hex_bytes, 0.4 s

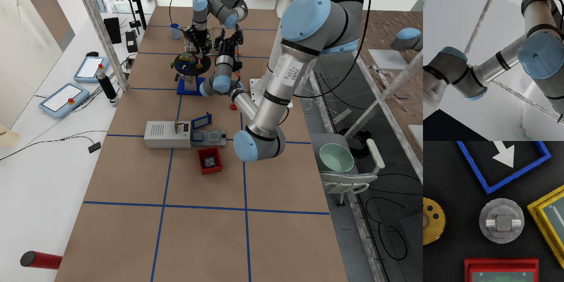R -54 829 1199, 0 100 0, -65 0 76, 56. L 98 555 1009, 15 -30 94, -85 44 28, 72. Camera 1048, 1 83 55, 100 -1 0

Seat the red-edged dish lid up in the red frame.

7FC7FB80180D7F18013B48008008008008008002D0
